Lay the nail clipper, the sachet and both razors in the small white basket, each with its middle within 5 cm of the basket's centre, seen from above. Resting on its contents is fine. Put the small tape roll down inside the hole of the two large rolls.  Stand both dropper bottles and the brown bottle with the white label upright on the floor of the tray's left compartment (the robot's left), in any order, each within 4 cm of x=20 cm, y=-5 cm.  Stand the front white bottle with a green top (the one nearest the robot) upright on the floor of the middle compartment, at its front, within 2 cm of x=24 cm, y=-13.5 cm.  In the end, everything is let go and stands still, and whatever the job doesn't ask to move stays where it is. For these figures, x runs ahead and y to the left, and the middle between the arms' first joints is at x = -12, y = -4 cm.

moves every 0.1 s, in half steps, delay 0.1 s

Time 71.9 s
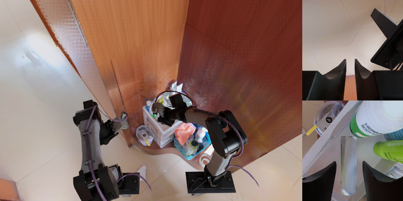C556 R509722367436572526519483597044 L441694321523597510546498411013

hold
hold
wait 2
R500502498500500500460
R500502498500500500460
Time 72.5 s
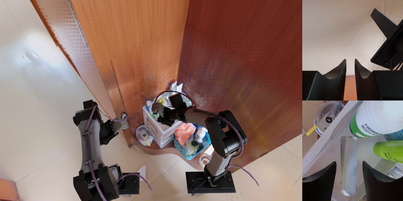C556 R509722367436572526519483597034 L441694321523597510546498411013

R502502498500500500477
R502502498500500500476
R502502498500500500476
R501502496
R501502496
R501502496
R501502496
R501502496
R501502496
R501502496
R501502496
R501502496
R501502496
R501502496
R501502496
R501502496
R501502496
R501502496
R501502496
R501502496
R501502496
R501502496
R501502496
R501502496
R501502496
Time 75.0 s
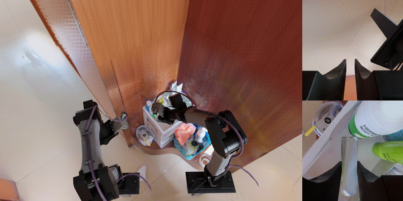C556 R509722367436572527520482596025 L441694321523597510546498411013

R501502496
R501502496
hold
R501486496
R503470494502500502490
R509438489506500503490
R511410491513502506490
R512384486513502506490
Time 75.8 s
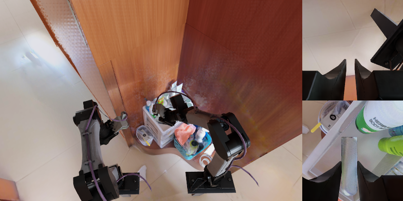C556 R510719364436573525519483597024 L441694321523597510546498411013

R517382474506504503490
R501402476506514501478
R481404494514522502478
R464426503520536501478
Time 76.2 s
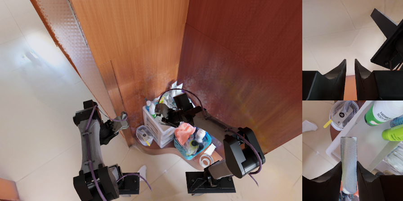C556 R513707355437574525520485597023 L441694321523597510546498411013

R460448505520550501490
R461468507522560501490
R472488500516568498490
R476494503516572498490
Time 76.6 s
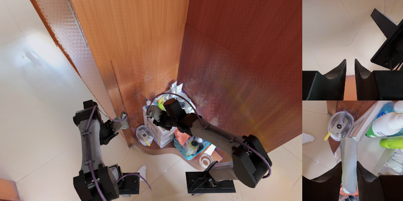C556 R504702350442571540534476591023 L441694321523597510546498411013

R477488509520574499490
R475494513522572499490
R476498515522572499490
R468508530523562503490
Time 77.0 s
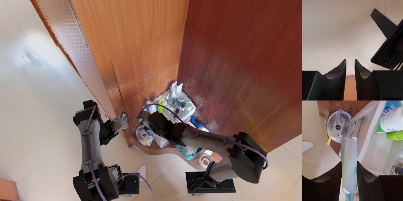C556 R498706345458571557555470578023 L441694321523597510546498411013

R457512544523554509490
R464496547522540511490
R464502547519528510490
R456510550517518510490
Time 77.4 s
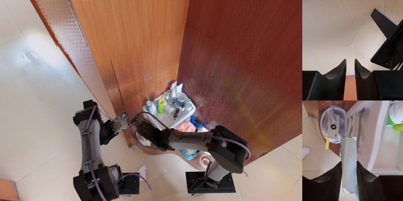C556 R495715345472569567568465565023 L441694321523597510546498411013

R450530549515514508490
R461520539511510505490
R463520543511510505490
R456522552513508508490
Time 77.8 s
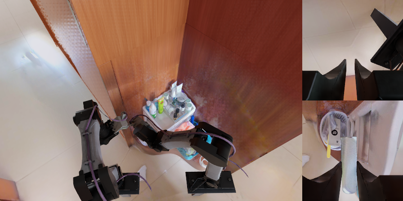C556 R491724348474568569570464562023 L441694321523597510546498411013

R453536558513508506490
R468524546510506503490
R475524556510506503490
R471524570511506507490
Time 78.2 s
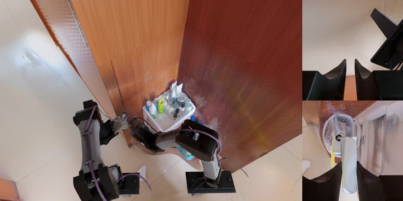C556 R487734351474567570571464561023 L441694321523597510546498411013

R473542576510506503490
R479530559508504501490
R480530553508502501490
R475526554511502505490
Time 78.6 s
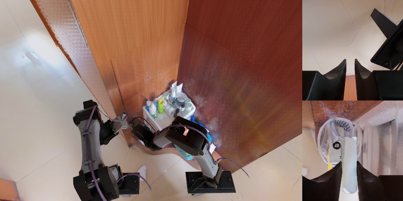C556 R486743357475567570572465560023 L441694321523597510546498411013

R475534554510502503490
R484534546508502501490
R483518542508502501490
R479506541508504503490
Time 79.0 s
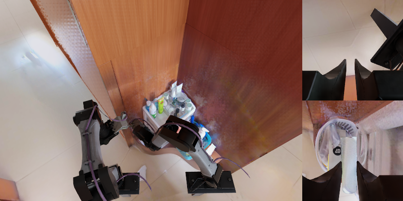C556 R485752360474567570572465560023 L441694321523597510546498411013

R477502539511504505490
R478502537511504505490
R482504534510504503490
R484504534508504503490
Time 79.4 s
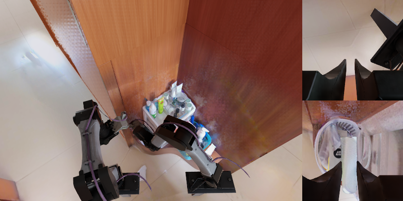C556 R485755361474567570572465560023 L441694321523597510546498411013

R482502536511504505490
R482500534511504505490
R482500534510504503490
R484494534508504503490
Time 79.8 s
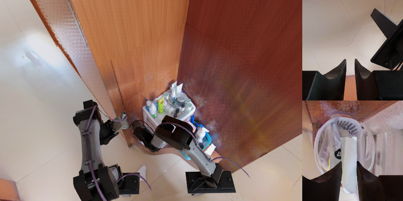C556 R485758361474566570572465560023 L441694321523597510546498411013

R482488534510504503490
R480484535511504505490
R482484534510504503490
R482484534510504503490
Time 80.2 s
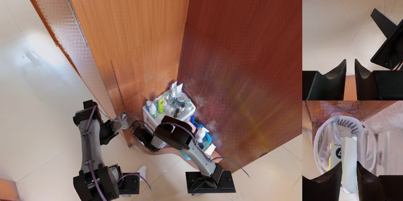C556 R485759361474567570572465560023 L441694321523597510546498411013

R482484534510504503490
R484486534510504503490
R484486534510504503490
R484486534510504503490
R484486534508504503490
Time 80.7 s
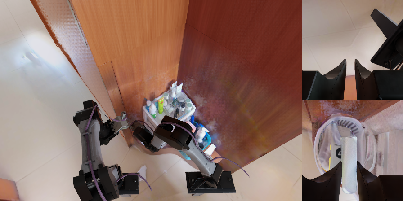C556 R485759361474566570572465560023 L441694321523597510546498411013

R484486534508504503490
R487486528508504503490
R491490521508504501490
R493490521506504501490
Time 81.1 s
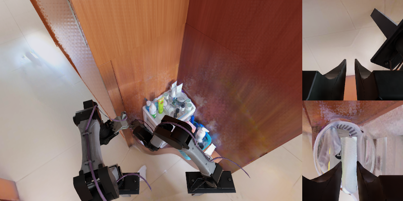C556 R484758363473565571572465560023 L441694321523597510546498411013

R493490521506504501490
R491490521506504501490
R491490521506504501490
R491490521506504501490
R492492519506504501490
R492492519506504501490
R498492516506504499490
R498494516506504499490
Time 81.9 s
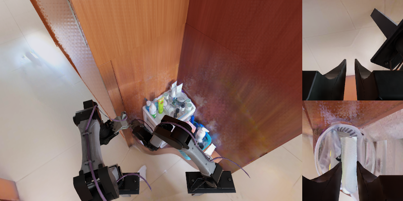C556 R483758363473565571572465559023 L441694321523597510546498411013

R498494516506504499490
R500494516506504499490
R500494514506504499490
R500506514508504503490
R500516514509504505490
R505518511506504501490
R511514507
R511510505502504498514
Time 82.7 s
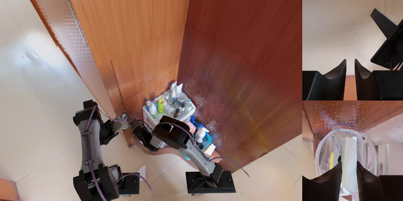C556 R481759365471562573574466558023 L441694321523597510547498411013

R511508505502504498514
R511510505502502498512
R509508505
R511508505
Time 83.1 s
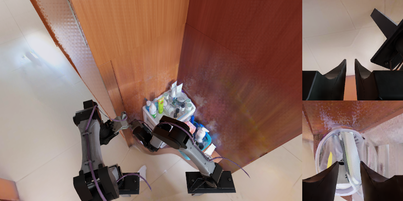C556 R481759365471561574574466558035 L441694321523597510547498411013

R512510502
R508484499
R505458491
R503416479
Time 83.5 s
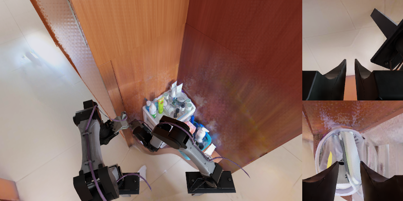C556 R482759364472562573573465558035 L441694321523597510547498411013

R496370472506504503500
R497346460509504509500
R509350446507504511500
R531364444505506507500
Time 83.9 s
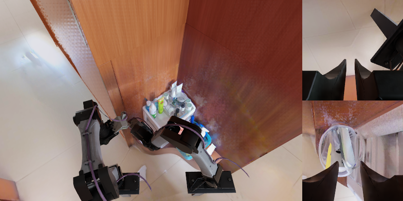C556 R483742359473564572572463559035 L441694321523597510547498411013

R544372446505508505500
R549370454505508507500
R553370459507508507500
R559376472505510509500
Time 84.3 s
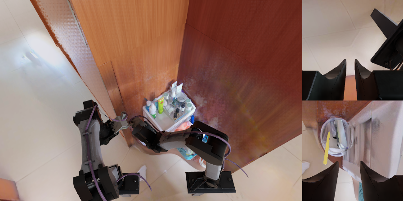C556 R490722349473564572572463559035 L441694321523597510547498411013

R562386480503512510500
R567418504498518514500
R566438528494526519500
R552462532494524517500
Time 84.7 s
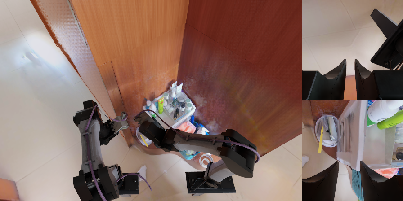C556 R499705347475563573576466556035 L441694321523597510547498411013

R547474536490524517500
R544474545489526522500
R542470547489526524500
R539460552491526527500
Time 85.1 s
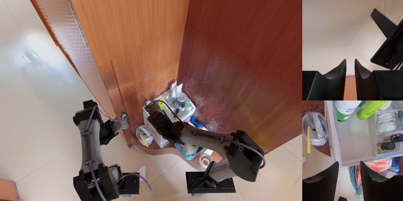C556 R511704353484567572585472545035 L441694321523597510547498411013

R539458554492526529500
R537460550491526525500
R537462550491526525500
R537464554491526527500
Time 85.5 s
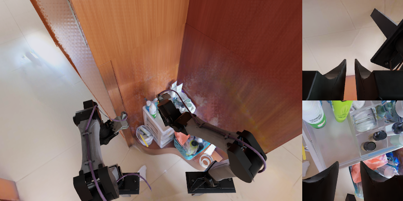C556 R520702361489571570593483533035 L441694321523597510547498411013

R535470552491524523500
R528492543493520521500
R518508534494516519500
R516514528496514519500
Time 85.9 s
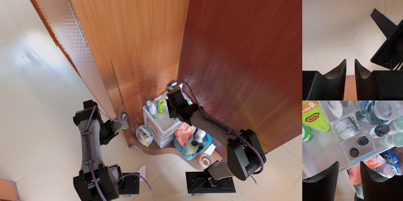C556 R528699369491573568598493520035 L441694321523597510547498411013

R511512521498510514500
R505516509499506510500
R502524502499504506500
R503532496
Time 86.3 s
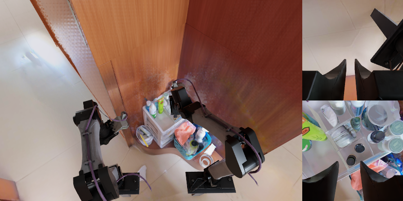C556 R529700373490571569599499515035 L441694321523597510547498411013

R507538493496504502500
R507536493
R509536493496504502500
R507534493
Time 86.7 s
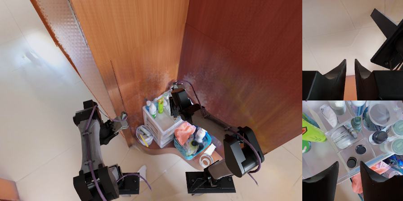C556 R529703373489570570599500515035 L441694321523597510547498411013

R507528493
R507522493
R505516493
R505516493
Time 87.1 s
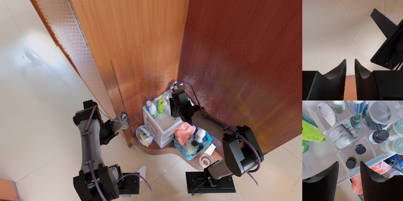C556 R529705373489571570599501515035 L441694321523597510547498411013

R505514493
R505516493
R505516493
R505516493
R505516493
R505516493
R503512496
R502506498
hold
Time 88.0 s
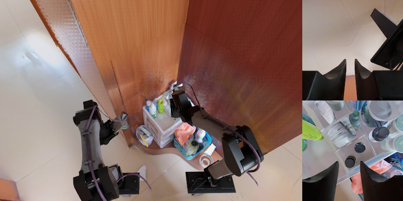C556 R530706373490571569599501514035 L441694321523597510547498411013

hold
hold
R502516500498500498500
R500528500494500497500
R502534498491500495500
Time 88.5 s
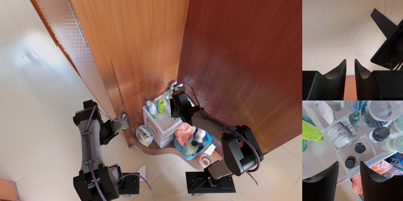C556 R530707373490572569599501514036 L441694321523597510547498411013

R500528498492500497500
R500520500
R500518500496500499500
R500518500
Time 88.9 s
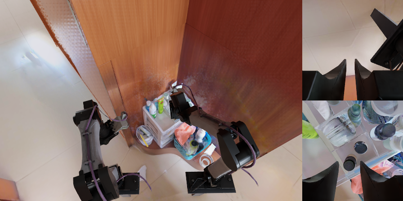C556 R530712372491575566599500513036 L441694321523597509547498411013

R500518500496500497500
R500516500496500497500
R498510500
hold
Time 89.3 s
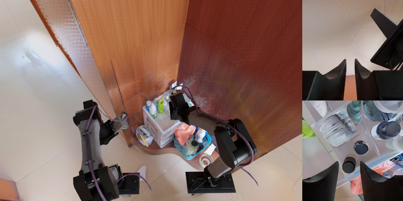C556 R530716372492577564599499513036 L441694321523597509547498411013

R498496502
R498496502
R498496502
R498496502
R498496502
R498496502
R498496502
R498496502
R498496502
R498496502
R499496504
R499496504
R499496504
R499494504
R501494504
R501494504
R499494504
R499494504
R501494504
R501494504
R499494504
R499494504
R501494504
R500496502
R500500500
R500500500500500500464
R500500500500500500464
